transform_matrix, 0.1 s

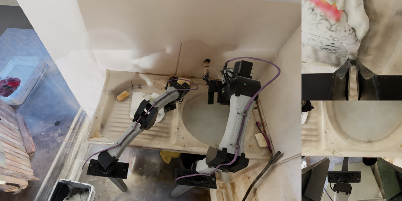R 275 -279 325, 49 -1 -87, 0 -100 1, 87. L 403 -52 -8, 22 30 -93, 17 -95 -27, 9. Camera -185 7 998, 54 3 -84, 10 -100 2
right matrix: 0.872 0.004 0.489 0.275 0.011 -1.000 -0.011 -0.279 0.489 0.014 -0.872 0.325; gripper: 0.087
left matrix: 0.961 0.173 0.217 0.403 0.102 -0.947 0.304 -0.052 0.258 -0.270 -0.928 -0.008; gripper: 0.009

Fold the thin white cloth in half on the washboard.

right matrix: 0.872 0.004 0.489 0.275 0.011 -1.000 -0.011 -0.279 0.489 0.015 -0.872 0.325
left matrix: 0.953 0.195 0.233 0.402 0.114 -0.941 0.319 -0.052 0.281 -0.277 -0.919 0.003; gripper: 0.000
